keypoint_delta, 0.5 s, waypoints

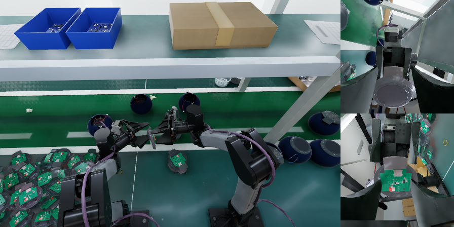R -63 596 363, -99 8 -8, 9 98 -18, 57. L -98 604 401, 70 7 71, -13 -96 23, 67. Camera 799, 0 77 63, 100 0 0

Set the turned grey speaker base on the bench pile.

R514475487498577484526543508 L483488478489498517499530491
